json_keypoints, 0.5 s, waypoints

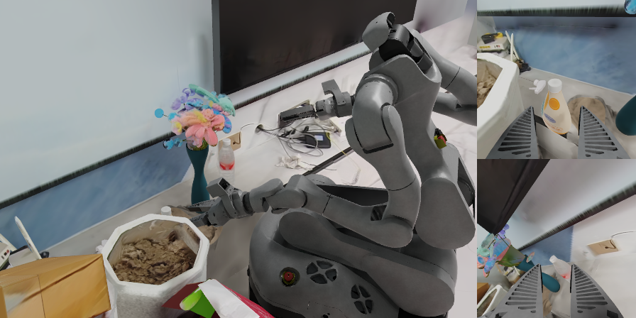R 335 -263 310, 91 29 -28, 4 -76 -65, 55. L 501 224 161, 86 3 -51, 4 -100 0, 84. Camera -94 1233 1180, 31 -76 -56, -92 -38 0
{"right": {"points": [225.6, -297.9, 344.1, 333.6, -234.3, 334.6, 336.7, -290.9, 285.6]}, "left": {"points": [397.9, 220.4, 222.3, 503.1, 172.6, 161.2, 499.3, 276.1, 161.6]}}

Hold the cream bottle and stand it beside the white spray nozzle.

{"right": {"points": [226.4, -301.2, 342.4, 333.4, -235.1, 336.9, 337.3, -289.9, 283.8]}, "left": {"points": [410.1, 223.0, 211.6, 515.5, 174.0, 151.3, 511.9, 278.8, 151.0]}}
